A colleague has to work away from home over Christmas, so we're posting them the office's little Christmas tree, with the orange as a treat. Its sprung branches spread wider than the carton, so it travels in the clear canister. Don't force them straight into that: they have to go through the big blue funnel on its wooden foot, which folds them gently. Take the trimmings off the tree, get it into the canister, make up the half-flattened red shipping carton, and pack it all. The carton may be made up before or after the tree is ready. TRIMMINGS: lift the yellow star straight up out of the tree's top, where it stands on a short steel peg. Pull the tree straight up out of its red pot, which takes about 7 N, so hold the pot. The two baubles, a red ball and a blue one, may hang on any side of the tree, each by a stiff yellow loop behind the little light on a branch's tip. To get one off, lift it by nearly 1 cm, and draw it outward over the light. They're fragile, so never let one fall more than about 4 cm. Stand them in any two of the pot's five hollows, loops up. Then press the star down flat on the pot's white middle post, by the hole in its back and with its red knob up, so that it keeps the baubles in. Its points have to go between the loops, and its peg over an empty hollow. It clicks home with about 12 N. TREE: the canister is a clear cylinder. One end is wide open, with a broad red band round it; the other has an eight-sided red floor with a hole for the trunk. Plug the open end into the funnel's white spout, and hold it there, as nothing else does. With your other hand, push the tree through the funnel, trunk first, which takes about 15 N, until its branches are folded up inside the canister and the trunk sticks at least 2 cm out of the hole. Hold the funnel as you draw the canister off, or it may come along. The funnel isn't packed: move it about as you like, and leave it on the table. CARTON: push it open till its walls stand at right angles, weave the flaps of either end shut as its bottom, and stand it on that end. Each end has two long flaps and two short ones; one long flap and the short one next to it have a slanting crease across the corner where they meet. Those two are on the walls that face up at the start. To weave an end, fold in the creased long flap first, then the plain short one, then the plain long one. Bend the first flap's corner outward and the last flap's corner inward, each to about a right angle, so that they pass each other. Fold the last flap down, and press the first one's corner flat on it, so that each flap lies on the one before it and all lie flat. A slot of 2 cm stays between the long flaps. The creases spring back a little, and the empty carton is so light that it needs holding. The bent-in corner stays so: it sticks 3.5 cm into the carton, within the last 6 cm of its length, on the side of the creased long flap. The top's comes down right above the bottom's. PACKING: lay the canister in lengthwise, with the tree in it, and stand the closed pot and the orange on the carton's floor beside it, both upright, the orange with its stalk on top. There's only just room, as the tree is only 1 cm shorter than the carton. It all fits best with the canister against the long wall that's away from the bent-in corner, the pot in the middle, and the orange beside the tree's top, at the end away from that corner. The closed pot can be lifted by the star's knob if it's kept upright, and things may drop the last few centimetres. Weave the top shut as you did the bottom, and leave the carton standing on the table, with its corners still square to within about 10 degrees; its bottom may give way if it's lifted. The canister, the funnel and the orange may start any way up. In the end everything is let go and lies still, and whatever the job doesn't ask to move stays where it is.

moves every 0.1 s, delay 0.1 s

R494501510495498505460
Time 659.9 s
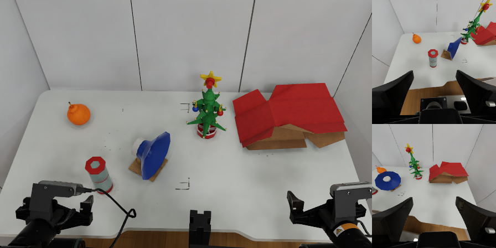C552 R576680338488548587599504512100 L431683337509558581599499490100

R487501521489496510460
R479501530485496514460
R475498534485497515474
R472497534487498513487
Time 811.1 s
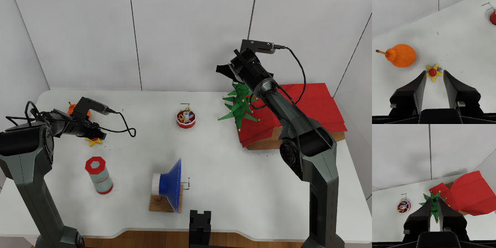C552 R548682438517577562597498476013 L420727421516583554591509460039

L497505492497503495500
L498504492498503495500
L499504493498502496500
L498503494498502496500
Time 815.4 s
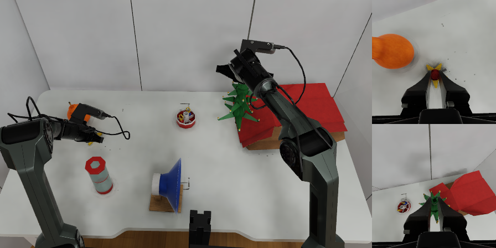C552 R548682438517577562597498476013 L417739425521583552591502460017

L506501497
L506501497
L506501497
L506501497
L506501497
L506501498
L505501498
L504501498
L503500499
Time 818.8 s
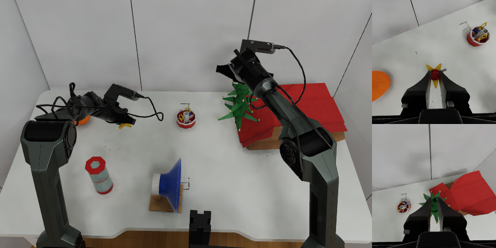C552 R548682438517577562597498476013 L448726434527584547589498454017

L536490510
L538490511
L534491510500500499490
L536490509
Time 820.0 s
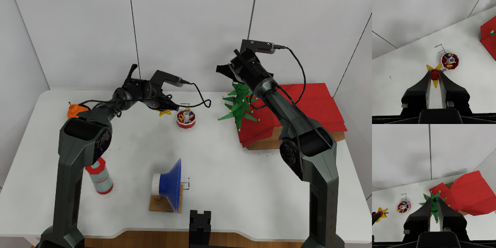C552 R548682438517577562597498476013 L483719442526584548589498454017

L535490505503499499490
L532490504503499499490
L529491504503499499490
L525494504503498500490
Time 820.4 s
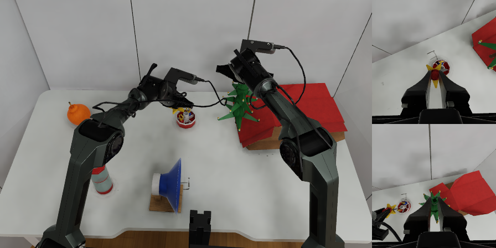C552 R548682438517577562597498476013 L494717444526583550589499455017

L520497503503498500490
L514499503502498500490
L509502503
L506503503
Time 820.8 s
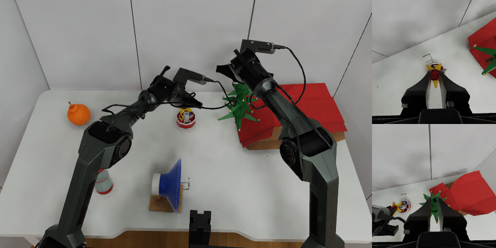C552 R548682438517577562597498476013 L500718444524583551590501456017

L505503502
L505502502
L505502503503500498490
L505503503503500498490
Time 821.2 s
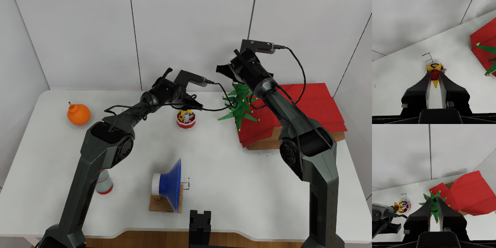C552 R548682438517577562597498476013 L501720444523583551590501457017

L505503502503500499490
L504502502
L504499502
L504498502
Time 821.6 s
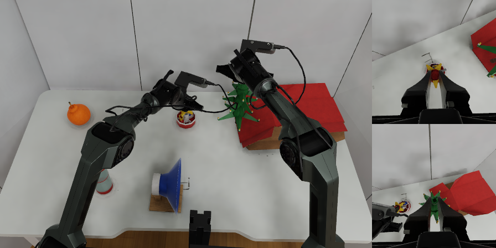C552 R548682438517577562597498476013 L501722444523583551590502457017

L504497502
L504497502
L504497502
L504497502
L504497502
L503498501
L502499500
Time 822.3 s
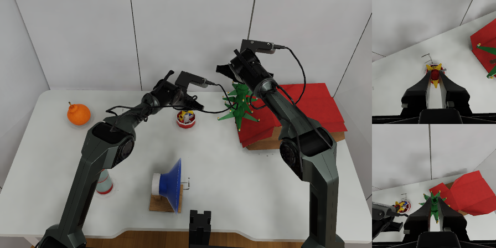C552 R548682438517577562597498476013 L501721445523582552590502457017

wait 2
L500498500
L500498500
L500498500
L501497500
L500497500
L500497500
L500497501
L500499501
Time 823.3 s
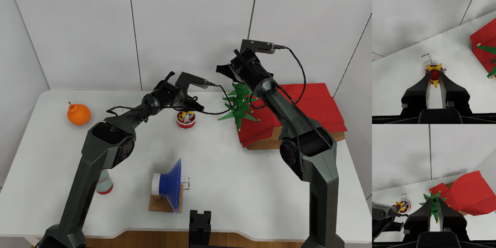C552 R548682438517577562597498476013 L502722444524582552590502457017

L500501501
L500502501
L500504500
L500506500
L500507500
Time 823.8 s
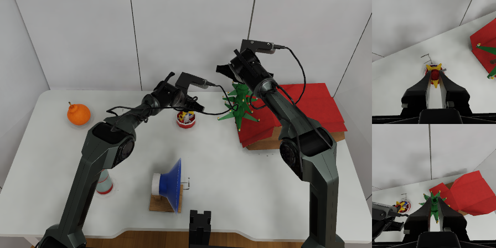C552 R548682438517577562597498476013 L502722445524581553590502457017

L500507500
L500507500
L500508500
L500508500
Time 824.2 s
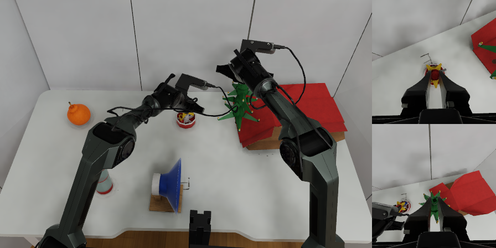C552 R548682438517577562597498476013 L502724445524581553590502457017

L500508500
L500508500
L500507500
L500507500
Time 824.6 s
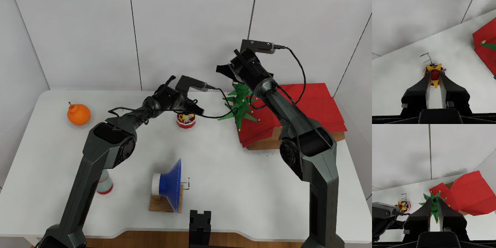C552 R548682438517577562597498476013 L502726445524581553590502457017

L500506500
L500504500
L500503500
L500502500
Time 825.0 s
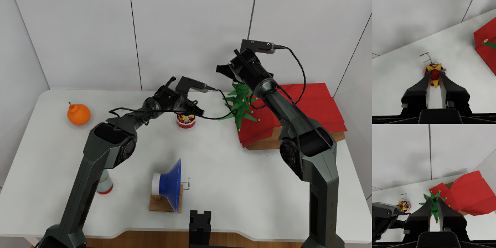C552 R548682438517577562597498476013 L502727445524581553590502457017

L499502500
L500502499
L500502500
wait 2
L500503500
L500505500
L500507500499500500490
L500509500
L500510500
L499510500498500501490
L500507501
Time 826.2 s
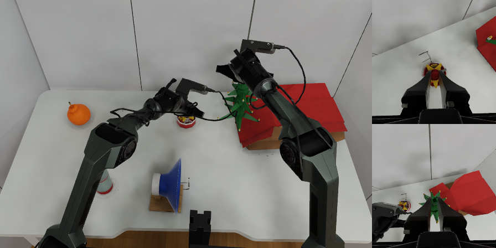C552 R548682438517577562597498476013 L502729445524582553590502457017

L500508501
L499510500
L498511499497500501490
L499513499497500501490
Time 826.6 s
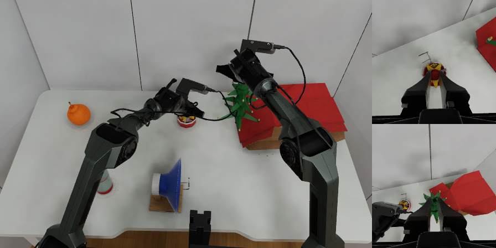C552 R548682438517577562597498476013 L502730445524581553590502457017

L498515499497500502490
L497514498496500502490
L497514497496500502490
L496514496496500502490
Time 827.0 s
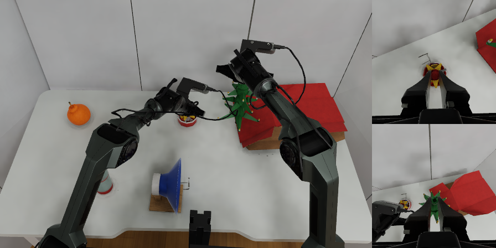C552 R548682438517577562597498476013 L503730446524581554590502457017

L496514495496500502490
L496514495496500502490
L496514495496500502490
L496514495496500502490
L496514495496500502490
L496514495496500502490
L496513495496500501490
L496512495496499501490
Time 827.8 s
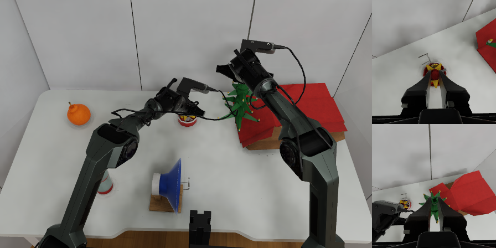C552 R548682438517577562597498476013 L503730446524581553590502456017

L497511496497499501490
L497512496497499502490
L497511496497499502490
L496511496497499502490
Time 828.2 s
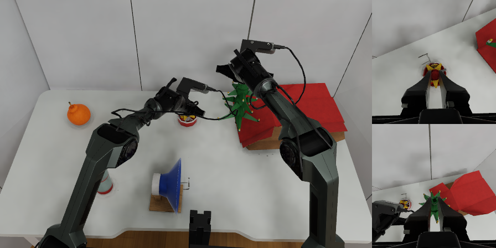C552 R548682438517577562597498476013 L503730446525581553590501456017

L496511496497499502490
L497512495497499502490
L497512495497499502490
L497511496497499501490
L497511495497499501490
L496511496497500502490
L496512496497500502490
L496511496497500502490
L496511496497499501490
L497512496497499501490
L496513496497499502490
L496515496497499502490
L497517496497500502490
L497519496497499502490
L496518496497500502490
L497514496
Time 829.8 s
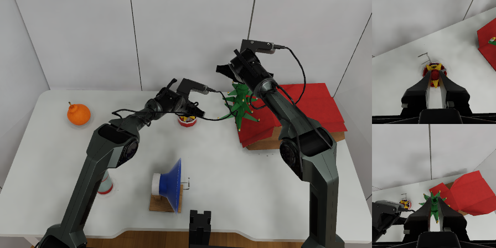C552 R548682438517577562597498476013 L503731446524581553590501456017

L497514496
L497514496
L497514496
L497514496
L497514496
L497514496
L497513496
L497513496
L497513496
L497513496
L497513496
L497513496
L497513496
L497514496
L497513496
L497513496
L497513496
L497513496
L497513496
L497513496
L497513496
L497513496
L497513496
L497510496
L497507497
L497504497499500501490
L498501497
L498498497
L498495497
L498492497499500500490
L499489498
L499486499501500500490
L500483499
L500480499
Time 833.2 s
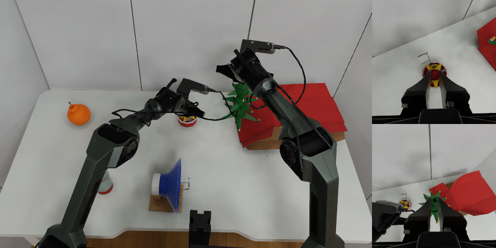C552 R548682438517577562597498476013 L503731446524582552590501456017

L500477500
L501478501
L502478502503500498490
L503478503504500498490
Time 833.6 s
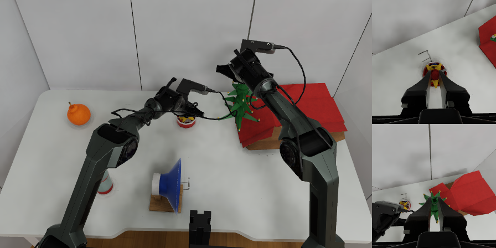C552 R548682438517577562597498476013 L502731445523583550590502456017

L503478503504500498490
L503478503504500498490
L503478503504501498490
L503478503504501498490
L503478504504500498490
L503478504504500498490
L503478504504500497490
L503478504504500498490
L503478504504500498490
L503478504504500497490
L503478504504500498490
L503478504504500498490
L500500500500500500490
hold
L500497501
L500497501
L500494501
L500491500501500499490
L500488500
L500486500502500498490
L500483500502500498490
L500481500503500498490
L500478501503500498490
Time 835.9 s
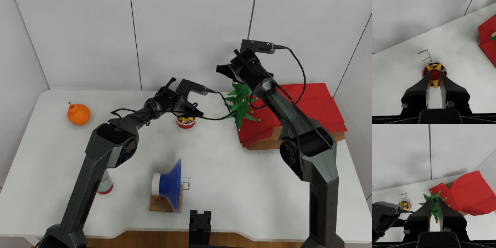C552 R548682438517577562597498476013 L502731444523584550590502456017

L501475502504499497490
L501472504505499497490
L502470504505500497490
L503470505506500497490
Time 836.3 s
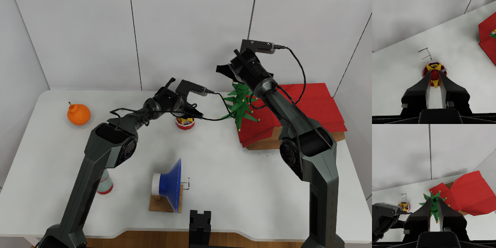C552 R548682438517577562597498476013 L501731443523584549590502456017

L503471506506500497490
L503471507506500497490
L504471507506500496490
L504470507506500496490
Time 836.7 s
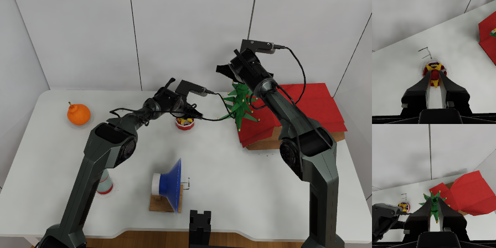C552 R548682438517577562597498476013 L501731443522584549590502456017

L504470508506500497490
L504471508506500496490
L504470508506500496490
L504470508506500497490
L504470508506500497490
L504470508506500496490
L504471508506500497490
L504470508506500497490
L504470508506499496490
L504470508506500497490
L500500500500500500490
hold
L501496501
L501496501
L500492501
L500488501
L500484501
L500481500
L501481501
L501482502
L501482502
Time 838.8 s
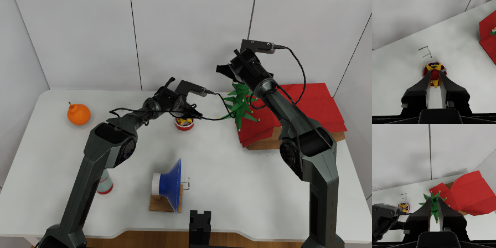C552 R548682438517577562597498476013 L500731442522585548590501456017

L502482503
L502482502
L501482502
L502482503
